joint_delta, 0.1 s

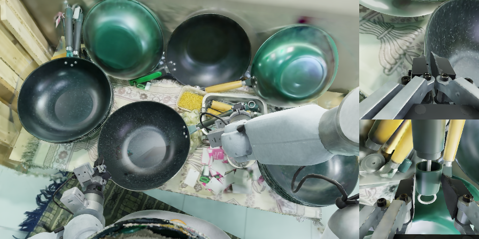R joints -115 -81 52 114 60 -42 13, 550 -149 136, 68 -11 -73, 67 50 55, 29. L joints 105 -37 -10 -137 -55 -22 -60, 303 306 79, 80 26 -54, 47 -84 29, 6. Camera 131 -7 939, 39 7 -92, 19 -98 0

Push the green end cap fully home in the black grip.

R463518468544531492686482 L500500500500500500500494
